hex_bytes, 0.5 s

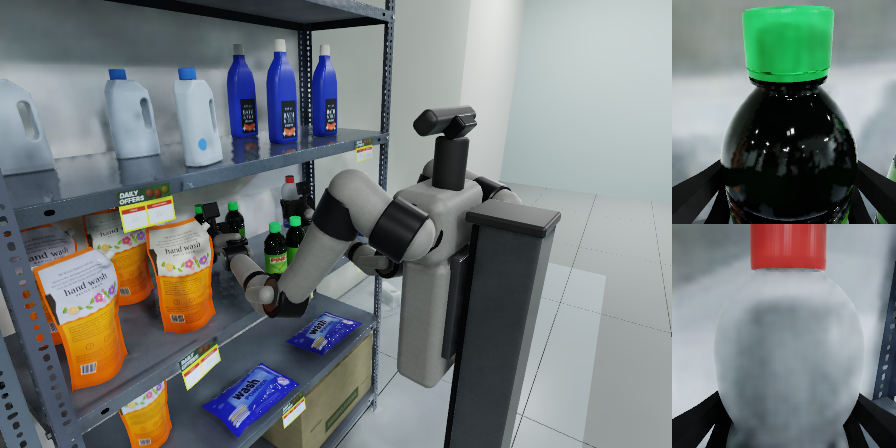R -167 403 1349, -54 -17 83, 84 0 55, 63. L -410 422 1103, -62 -2 79, 79 0 62, 63. Base. Camera 552, 0 34 94, 100 0 0

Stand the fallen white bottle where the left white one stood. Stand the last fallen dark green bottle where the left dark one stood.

7857FC7ED7F8800803BEE7957F38047FA8137F4BF3800800800
